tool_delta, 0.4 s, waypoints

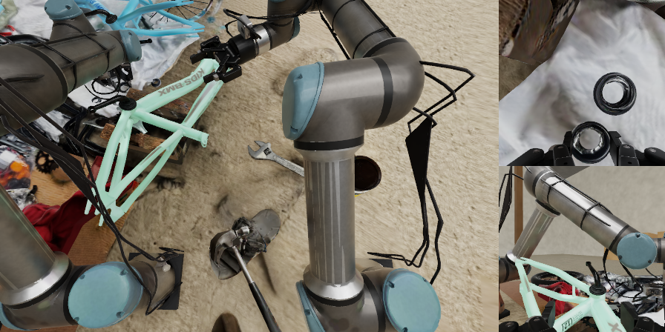R -150 543 476, -85 0 -52, -52 1 85, 76. L -485 749 585, 0 100 0, -96 0 -29, 43. Camera 762, -1 94 33, 100 1 0

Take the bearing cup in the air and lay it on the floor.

R500500500500500500499 L515482432500500492460
